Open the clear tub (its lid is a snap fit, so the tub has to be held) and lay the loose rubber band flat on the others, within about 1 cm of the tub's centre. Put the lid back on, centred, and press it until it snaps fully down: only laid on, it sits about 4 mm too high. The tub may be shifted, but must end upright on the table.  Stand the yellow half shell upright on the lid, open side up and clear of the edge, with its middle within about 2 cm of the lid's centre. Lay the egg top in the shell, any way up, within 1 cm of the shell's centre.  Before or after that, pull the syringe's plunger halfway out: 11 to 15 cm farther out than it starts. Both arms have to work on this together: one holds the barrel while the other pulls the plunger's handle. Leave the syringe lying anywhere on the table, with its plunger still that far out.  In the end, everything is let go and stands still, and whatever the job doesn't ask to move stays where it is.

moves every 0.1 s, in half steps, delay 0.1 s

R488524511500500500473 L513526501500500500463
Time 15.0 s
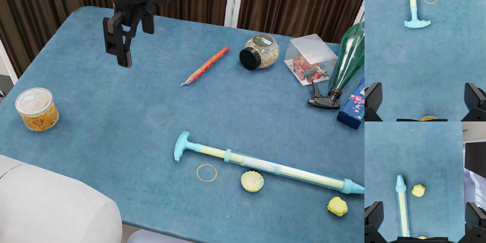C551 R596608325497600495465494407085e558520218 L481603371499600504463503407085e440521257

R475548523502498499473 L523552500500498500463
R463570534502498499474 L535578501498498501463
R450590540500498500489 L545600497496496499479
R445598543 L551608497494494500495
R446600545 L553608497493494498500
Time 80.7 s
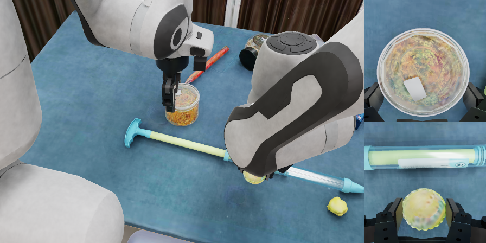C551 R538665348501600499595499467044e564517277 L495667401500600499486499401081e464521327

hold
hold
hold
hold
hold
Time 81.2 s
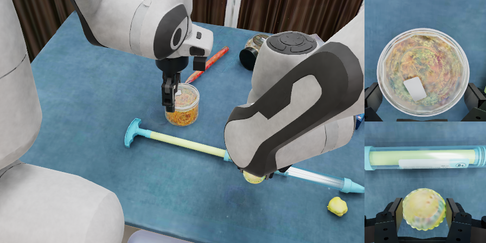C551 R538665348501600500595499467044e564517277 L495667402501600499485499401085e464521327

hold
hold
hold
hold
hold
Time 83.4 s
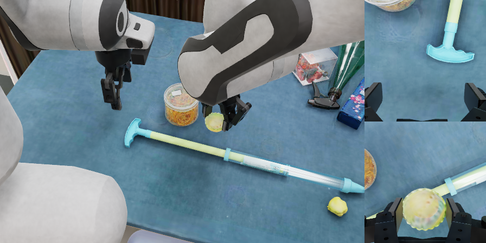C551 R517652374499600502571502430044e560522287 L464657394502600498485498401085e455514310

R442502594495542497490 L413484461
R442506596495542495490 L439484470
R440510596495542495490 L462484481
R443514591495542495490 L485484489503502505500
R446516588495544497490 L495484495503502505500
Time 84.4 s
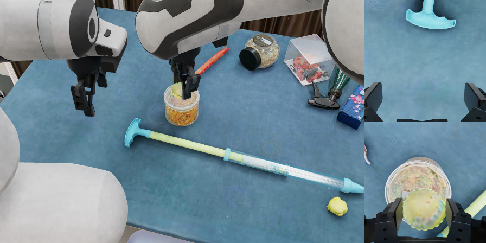C551 R499654398499600500539501408044e552537305 L452655389500600500484500401085e452513303

R502520516497506495490
R504512514497506497490
R504508514497506497490
R504504514499506496490
R502504514499506496490
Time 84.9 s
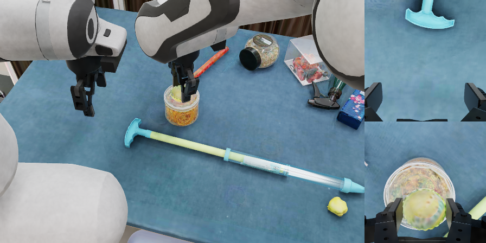C551 R499657398499600500538500408044e551539306 L452654388500600500485500401085e452513301

R502504514499506496490
R502504514499504496490
R501504512497504497520
R500504508498502499520
R499504504498502499520
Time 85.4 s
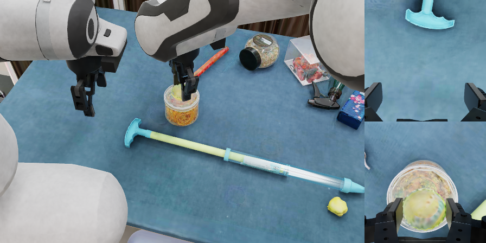C551 R499657400500600499537499407050e551539307 L452654388500600500485500401085e452513301

R501504502500500500514
R499500498
R499498496
R499496496
R499496496
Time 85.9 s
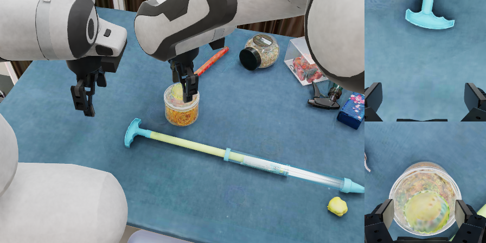C551 R499658400501600499536499407064e550541308 L452654388500600500485500401085e452513301

R499496496
R501496498
R501496498
R504496499
R505468497
R509442494 L499500504
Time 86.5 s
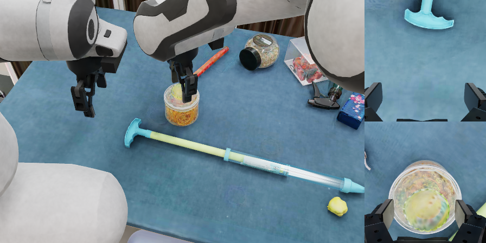C551 R499657400501600499536499407064e551540307 L452655388500600500485500401085e452513302

R529434476500494500500
R551436456498488501500
R570456436498482499500
R583476423496478499500
R588490415496478501500
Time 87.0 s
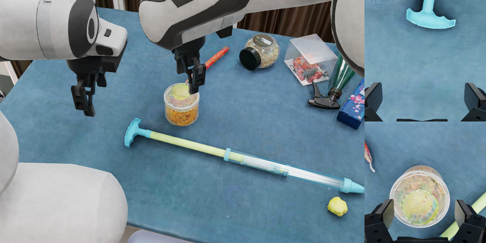C551 R505649397502600500542499409064e554534302 L452655388500600500485500401085e452513302

R584498416499478502500
R580502417499478504500
R576502418499478504500
R574502419499478504500
R572504419500480506500
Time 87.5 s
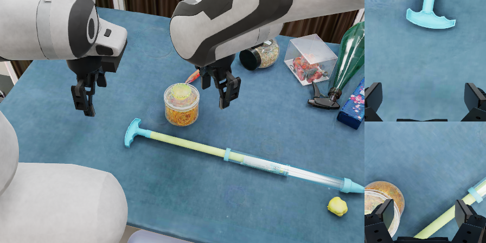C551 R520650385504600499554497416064e560526293 L452655388500600500485500401085e452513302

R572504419500480506500
R573506421500480506500
R573506421500480506500
R571506424502480506500
R571506424502480506500
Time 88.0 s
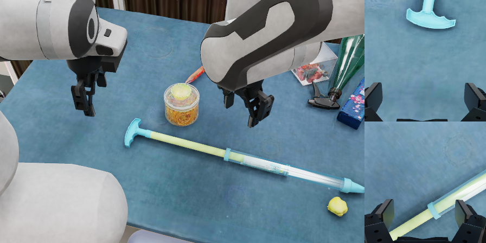C551 R534653374504600498565496424064e564521285 L452655388500600500485500401085e452513302

R571506424502480506500
R573504423502480506500
R574504425502482506500
R574504427502482506500
R575504429503482505500
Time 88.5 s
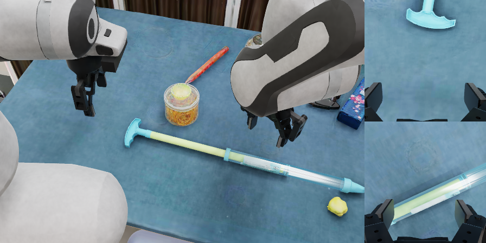C551 R547656362503600498574496433064e566517277 L452655388500600500485500401085e452513302

R575504431503480505500
R576504428503480505500
R576504428503482505500
R577504430503482505500
R575504431503482503500
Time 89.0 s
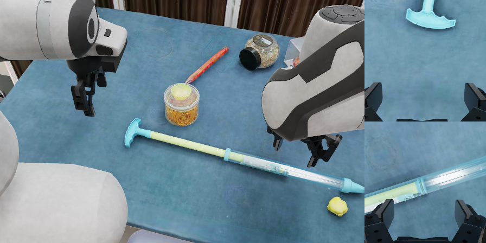C551 R561659351502600498582497443064e568515271 L452655388500600500485500401085e452513302

R575504431503482503500
R573504431505482503500
R572504434505482505500
R553500449505488505500
R546502455505488505500
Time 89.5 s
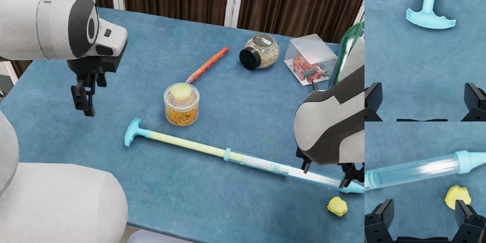C551 R573662341502600497588497453064e570514266 L452655388500600500485500401085e452513302

R539502461505488503500
R536504464505488503500
R533502467505490503500
R526508475505494503500
R520510480
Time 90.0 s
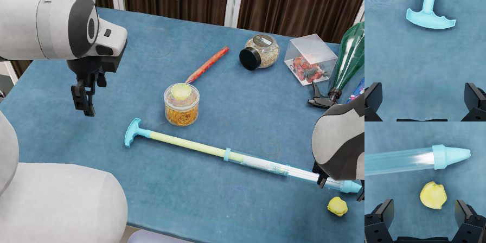C551 R579664336502600498591497459064e571514264 L452655388500600500485500401085e452513302

R513512486
R512516489
R512518491
R513522493
R514526492
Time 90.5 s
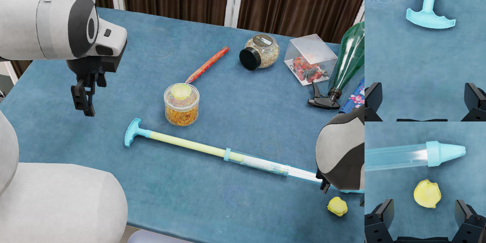C551 R580665334502600499592498460064e571514264 L451655388500600500485500401085e452513302

R513524495
R513522495
R512518497
R510516497
R510514499
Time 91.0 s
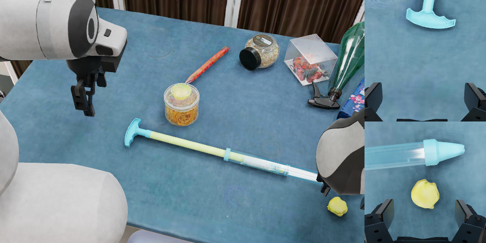C551 R581667333502600500592498460064e572514265 L451655388500600500485500401085e452513302

R510514499
R510512497
R506510498
R502506499
hold
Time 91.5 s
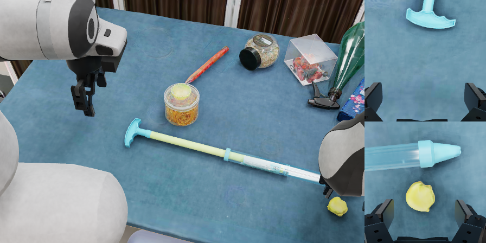C551 R582669333501600500592499460064e573514267 L451655388500600500485500401085e452513302

R497498503
R497496503
R497496503
R497496503
R497496503
R497496503
R497496503
R496496501
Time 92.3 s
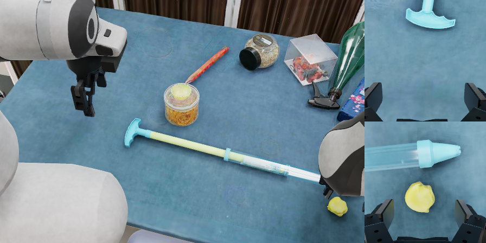C551 R582669333501600500592499460064e573515268 L451655388500600500485500401085e452513302

R496496501
R498496499
R498498499
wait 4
R498510501
R496524501
R496532501
R497540503
R497542503
R497542503
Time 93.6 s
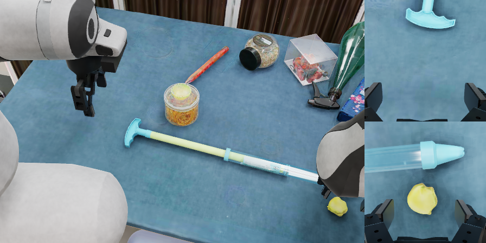C551 R582670333501600500592499460064e573515270 L451655388500600500485500401085e452513302

R497536505
R498528507
R500522508
R500518508
R500516508
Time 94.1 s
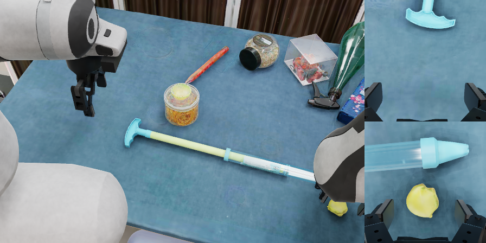C551 R581673333501600500592500461064e574516274 L451655388500600500485500401085e452513302

R499514504
R501512502498500499460
R501508502498500499460
R502504501500500500460
R504498501500500500460
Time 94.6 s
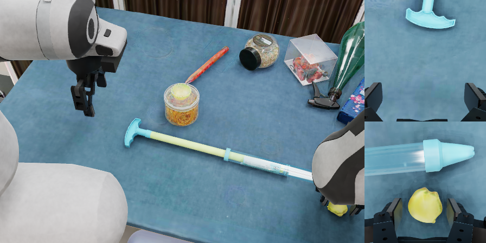C551 R581675334501600499592499460040e574517277 L451655388500600500485500401085e452513302

R504496499500500500467
R503496497500500500466
R505496497500500500466
R503494497
R503494497
R503494497
R503494497
R503468497
R503442497
R491420506500502500490
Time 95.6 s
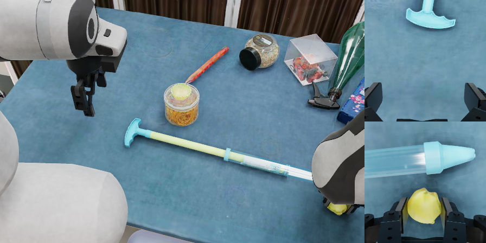C551 R581675334501600499592499460034e574517275 L451655388500600500485500401085e452513302

R477402514500504500490
R454408529502512499490
R433424538502518501490
R418446544501522502490
R413464545499522502490
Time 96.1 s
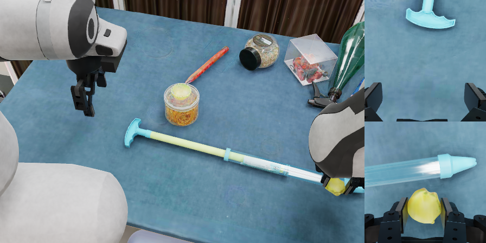C551 R575663341502600501589499454034e571514267 L451655388500600500485500401085e452513302

R416472549497522503490
R418478550497522503490
R419484554497522503490
R418490557495524503490
R418494557494522502490
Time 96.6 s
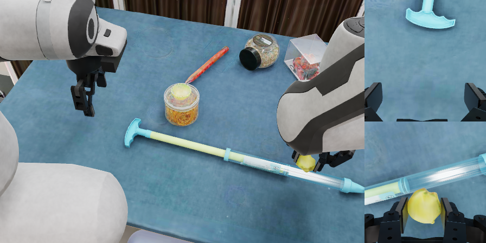C551 R562658350502600502583500444034e568514267 L451655388500600500485500401085e452513302

R418496558494522502490
R420494558494520502490
R422494559494520500490
R424492559494520500490
R424490559496520499490
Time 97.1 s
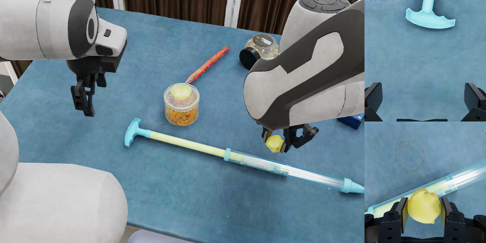C551 R547656361500600501574501433034e566517275 L451655388500600500485500401085e452513302

R423490561496520499490
R422490559496520499490
R423490561496520499490
R423488561495520497490
R423488561495520497490
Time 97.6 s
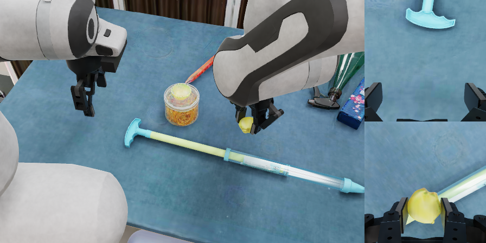C551 R532654373500600501563501422034e564521284 L451655388500600500485500401085e452513302

R421488562495520497490
R422488564496520499490
R423486563496520499490
R424486565498520499490
R424484565497520497490
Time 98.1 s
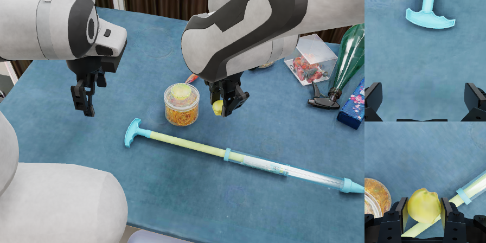C551 R518652384499600500552501415034e560526293 L451655388500600500485500401085e452513302

R426484565497520497490
R431484561497518497490
R447488549497514497490
R457490542497512497490
R466490536497512497490
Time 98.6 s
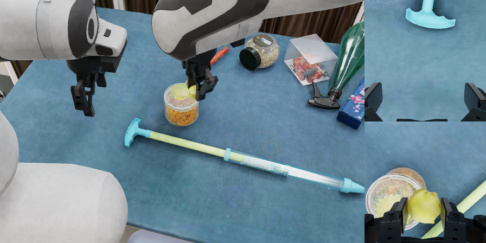C551 R506650394499600500542500409034e556532300 L451655388500600500485500401085e452513302

R469490533499510496490
R472488528499510496490
R477488523499508496490
R482492517499504496490
R487496514
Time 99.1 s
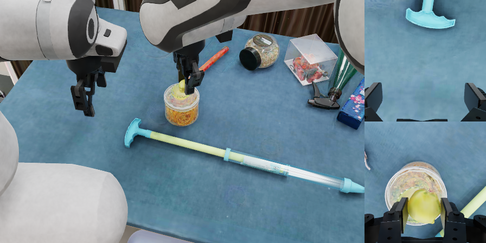C551 R501651398499600500537500407034e553536304 L451655388500600500485500401085e452513302

R490502511
R490504511
R492502508
R494496508
R495490505
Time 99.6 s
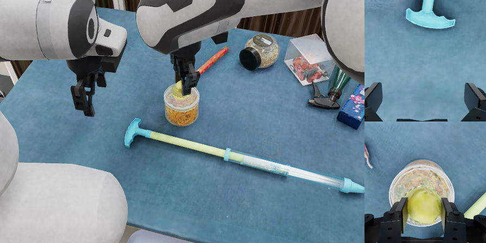C551 R500653399499600499537500407034e552538306 L451655388500600500485500401085e452513302

R497486505
R499484504
R499486502
R500490500
R499494498
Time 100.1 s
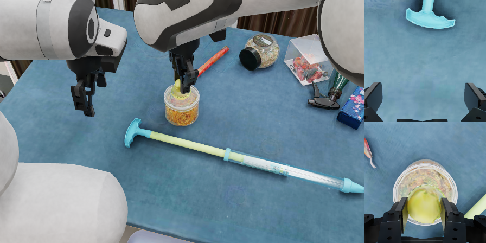C551 R499652400500600499537499407034e552538306 L451655388500600500485500401085e452513302

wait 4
R501506498
R501510496
R500516494
R500520492
R500520494
R499516496
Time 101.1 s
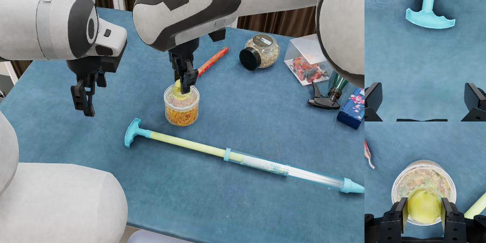C551 R499652400501600499537498407034e551538306 L451655388500600500485500401085e452513302

R498512499
R498508501
R498508501
R498508501
R498506501502500501518
R498504501501500502518
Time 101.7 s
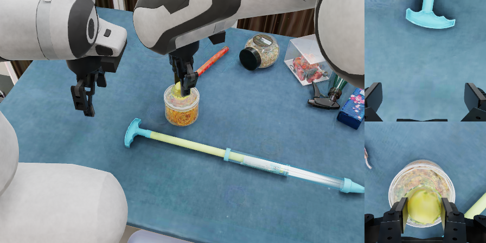C551 R499654399501600499537499407034e551538306 L451655388500600500485500401085e452513302

R498502501500500500518
R499500502500500500512
R499498502
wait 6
R501478502
R500456500
R500434500
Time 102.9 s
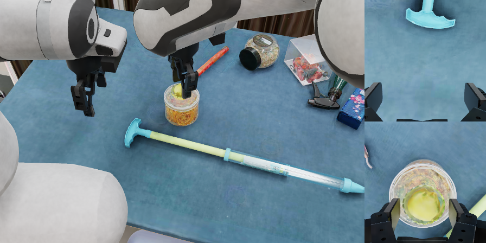C551 R499654400501600499537499407052e551538306 L451655388500600500485500401085e452513302

R502416493
R505402486
R503398481
R503422479
R502450477
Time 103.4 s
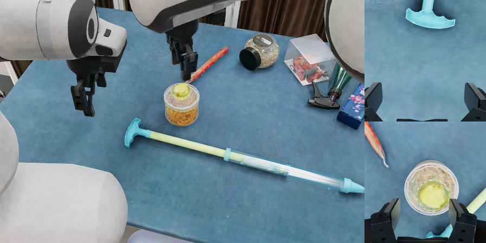C551 R499641402501600502537501407052e552536304 L451655388500600500485500401085e452513302

R502476477494500502500
R502492477492500502500
R502496477492500502500
R501494479493500504500
R500492485
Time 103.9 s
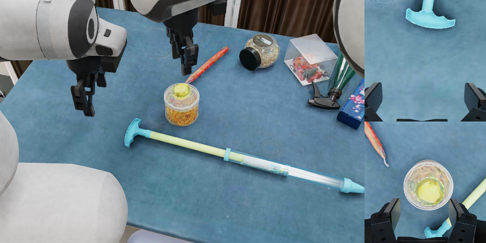C551 R499638401502600500536499407052e552534302 L451655388500600500485500401085e452513302

R501492489
R504492493
R507494496
R505498497
R503500497
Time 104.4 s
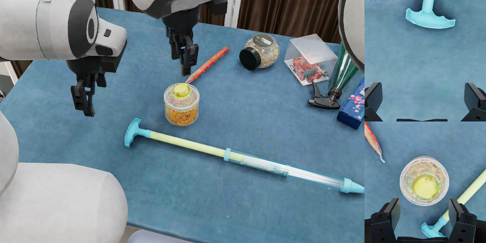C551 R499636400500600499536498407052e553533301 L451655388500600500485500401085e452513302

hold
hold
R497502503
R497500505
R499500504
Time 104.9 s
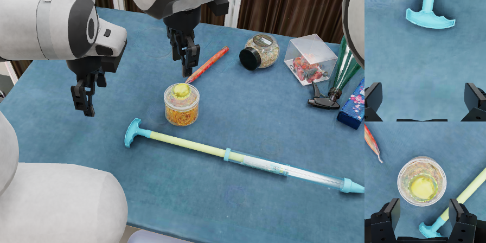C551 R499637399501600498537498407052e553533301 L452655388500600500485500401085e452513302

R499500504
R499500504
R499500504
R499500504
R499500504
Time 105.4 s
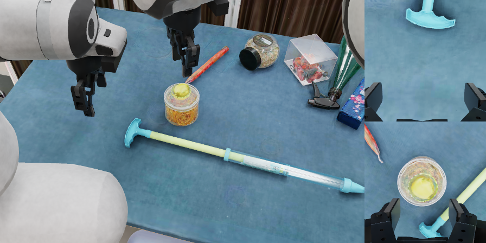C551 R499637399501600498537498407052e553533301 L452655388500600500485500401085e452513302

R499500504
R499500504
R499500504
R499500504
hold
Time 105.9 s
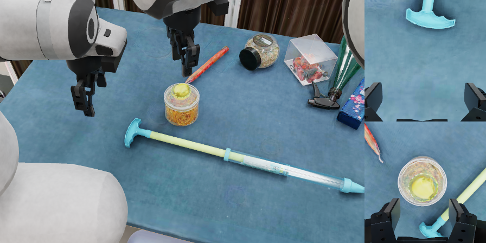C551 R499636399500600498537498407052e553533301 L452655388500600500485500401085e452513302

done
